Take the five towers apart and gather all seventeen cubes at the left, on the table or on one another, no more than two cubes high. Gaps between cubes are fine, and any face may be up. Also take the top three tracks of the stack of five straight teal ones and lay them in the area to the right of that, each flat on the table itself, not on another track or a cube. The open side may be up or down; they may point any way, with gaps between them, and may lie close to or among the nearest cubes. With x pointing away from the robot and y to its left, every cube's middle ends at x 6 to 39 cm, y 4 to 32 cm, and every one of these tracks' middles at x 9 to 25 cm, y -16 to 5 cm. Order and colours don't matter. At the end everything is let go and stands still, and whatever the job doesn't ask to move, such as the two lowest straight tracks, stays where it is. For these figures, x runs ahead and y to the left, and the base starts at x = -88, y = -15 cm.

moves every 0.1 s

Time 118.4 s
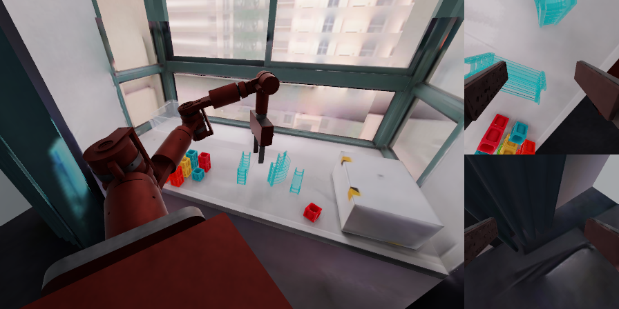C533 R674673220565565540553500415094e570636151 L532609405502600501507500400070e468554392 E558533

L570490428500543501500e565489481
L554492435501537501500e553491480
L537495448501528501500e539494482
L520498469500516501500e522496489
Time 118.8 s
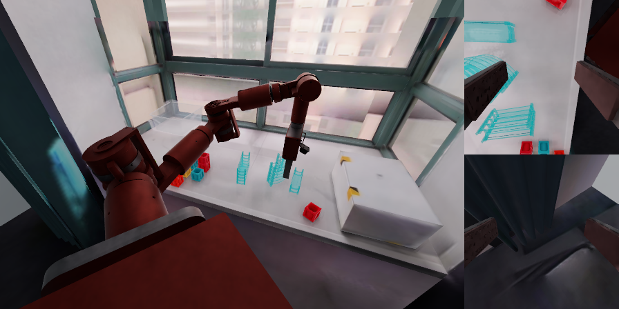C533 R674673220565565540553500415094e570636151 L552607380501600500460501409070e488551385 E558533

L507499488500506500500e508499496
L501500498
hold
hold
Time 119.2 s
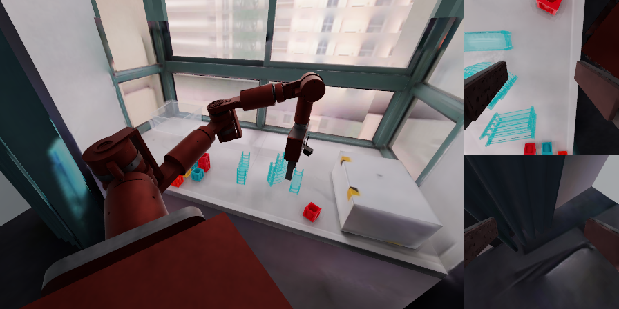C533 R674673220565565540553500415094e570636151 L553606378501600500457501410070e490551384 E558533

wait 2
L506505497500503500500e506502497
L520518490499509500500e517508490
L534535482499516501500e530515482
L541546475500521501500e536521475
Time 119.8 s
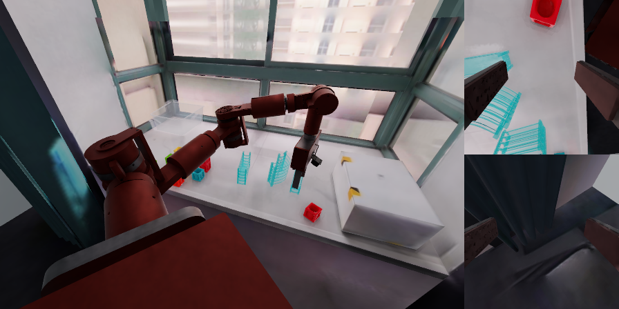C533 R674673220565565540553500415094e570636151 L563616373501600500442500419070e497555379 E558533

L540549472500523500500e535524473
L532544474500519500500e528522475
L520529482500512500500e518515482
L508512492500505500500e507506492
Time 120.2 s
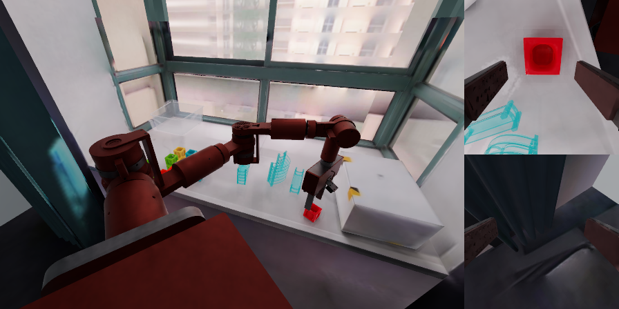C533 R674673220565565540552500415094e570636151 L574631364501600500424500435070e508562370 E558533

L501503498
hold
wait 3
L500506500
L500512500
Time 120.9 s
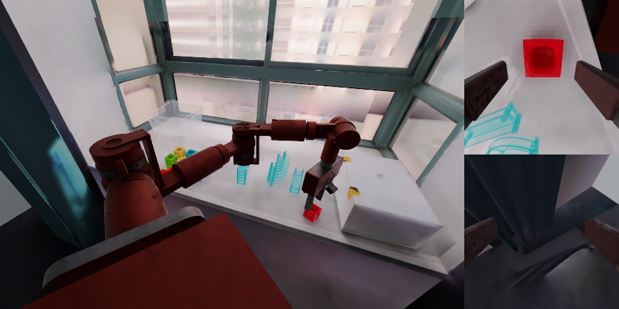C533 R674673220565565540553500415094e570636151 L574632364501600500424500435070e508563370 E558533

L500514499
L500512499
L499511499
L499510499
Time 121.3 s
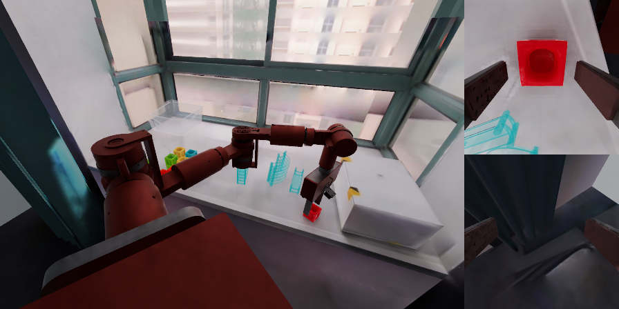C533 R674673220565565540553500415094e570636151 L574637364501600500424500435070e507566370 E558533

L500509499
L500507500
L500506500500500500489
L500506500500500500489
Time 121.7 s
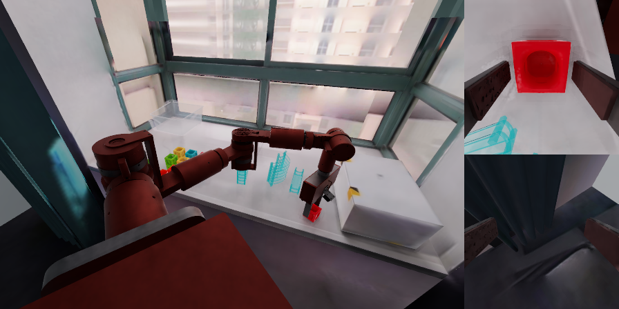C533 R674673220565565540553500415094e570636151 L574640364501600500424500435062e507567370 E558533

L500504500500500500470
L500501500500500500474
L500500500500500500488
L500500500500500500491
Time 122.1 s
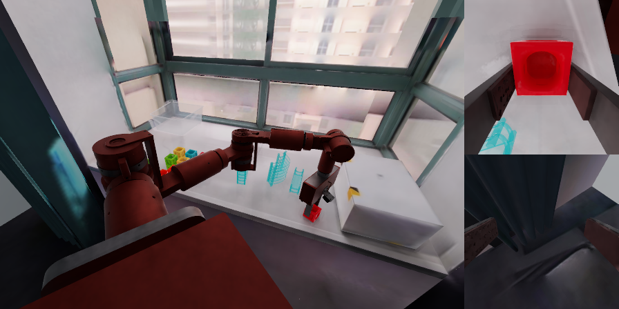C533 R674673220565565540553500415094e570636151 L574641364501600500424500435044e507568370 E558533

L500500500500500500491
L500500500500500500491
L500494500
L500488500
L500486500
L500486500
L500491501
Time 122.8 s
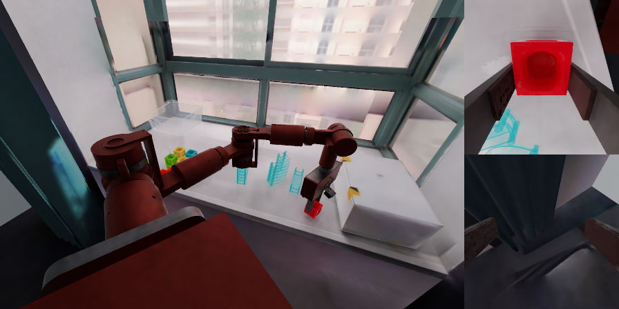C533 R674673220565565540553500415094e570636151 L574636364501600500424501435044e507565370 E558533

L501496500
hold
hold
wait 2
L497499503e497500503
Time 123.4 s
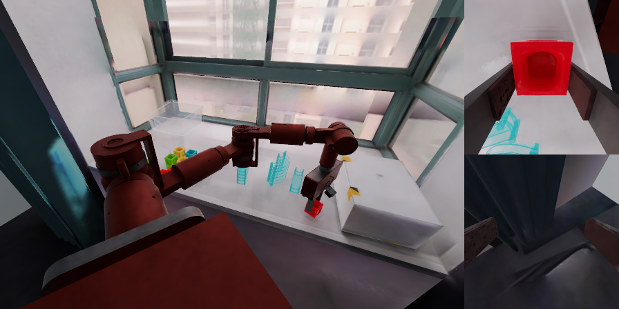C533 R674673220565565540553500415094e570636151 L574635364501600500424501435044e507565371 E558533

L489496509500499500490e490499509
L479490519499496501490e480497518
L468485527497495501490e470495525
L458481533497494500490e459494531
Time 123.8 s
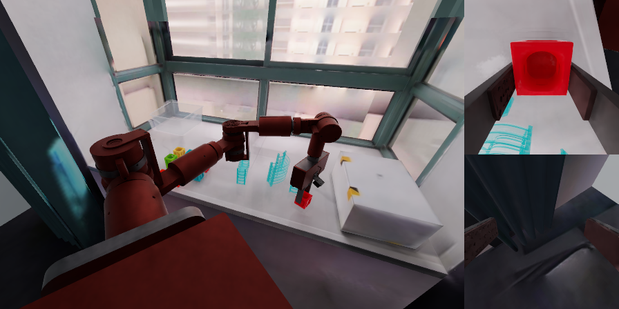C533 R674673220565565540553500415094e570636151 L564630373500600497428498431044e497563379 E558533

L447478536498492500490e449494533
L439476537498492500490e441494531
L432475535498492499490e434495527
L425474532499491499490e428496522
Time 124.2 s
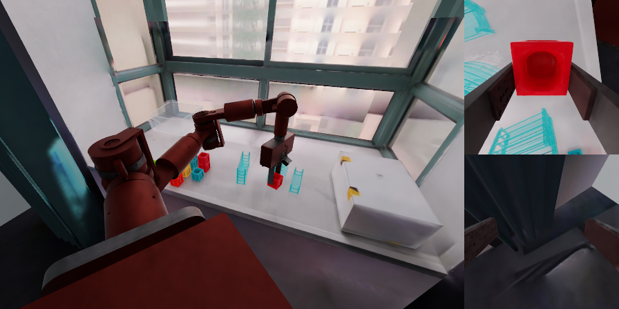C533 R674673220565565540553500415094e570636151 L537620387501600495436496423044e472561391 E558533

L421476527500491500490e426498515
L420479521501491500490e426499507
L421482515501491500490e427501500
L424486509502492500490e431503494
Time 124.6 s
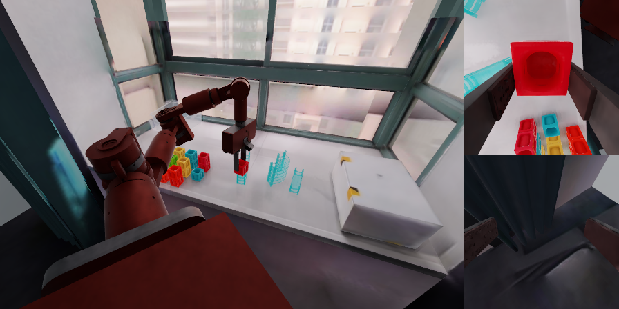C533 R674673220565565540553500415094e570636151 L504612395501600496446497416044e442561393 E558533

L430490503503493500490e437505489
L439493499503493500490e447506486
L451496497502494501490e458505486
L464498497502496501490e470504489
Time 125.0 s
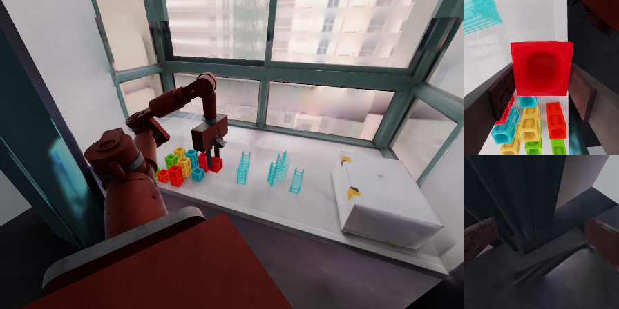C533 R674673220565565540553500415094e570636151 L480609395501600500454500411044e422563389 E558533

L479498498e482503493
L492499499e493501497
hold
hold
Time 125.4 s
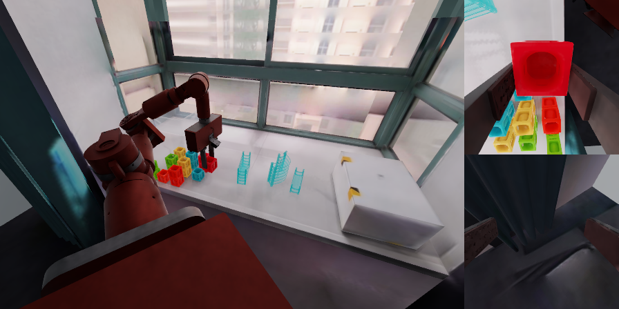C533 R674673220565565540553500415094e570636151 L477609395501600501455501411044e417564387 E558533

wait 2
L497507502499499500490e494502497
L488524506498497499490e478504489
L473543511498494499490e461505478
L459552514499493499490e452502469
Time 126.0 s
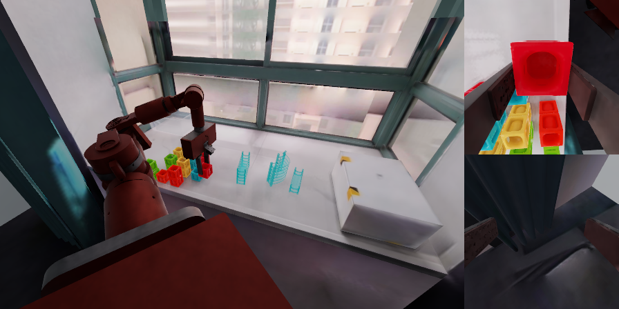C533 R674673220565565540553500415094e570636151 L469621398502600498459499409044e408564381 E558533

L450551514501494500490e452496465
L448541511502495502490e461491468
L462525507501497502490e476492478
L484510503e491496492
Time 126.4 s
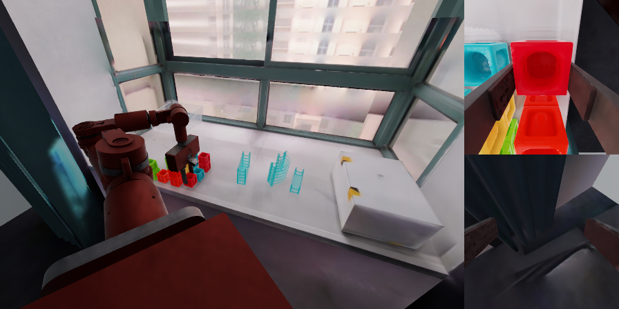C533 R674673220565565540553500415094e570636151 L452635402501600500464500407044e393563370 E558533

L497502500
hold
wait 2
L500506500
L500511500
